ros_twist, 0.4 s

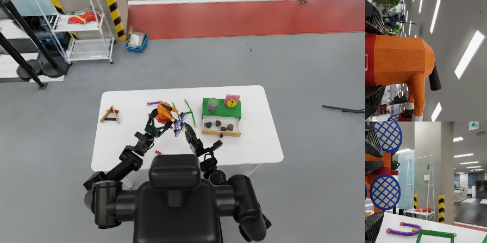R 450 -42 210, 89 46 0, 0 0 -100, 88. L 524 50 262, 71 -58 39, -63 -78 0, 72. Camera -96 -15 1280, 47 -2 -88, -3 -100 0

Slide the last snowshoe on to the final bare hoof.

right_twist: {linear: {x: -0.031, y: -0.016, z: -0.002}, angular: {x: 0.00, y: 0.00, z: 0.00}}
right_gripper: {position: 0.087}
left_twist: {linear: {x: 0.000, y: 0.000, z: -0.002}, angular: {x: 0.00, y: 0.00, z: 0.00}}
left_gripper: {position: 0.031}
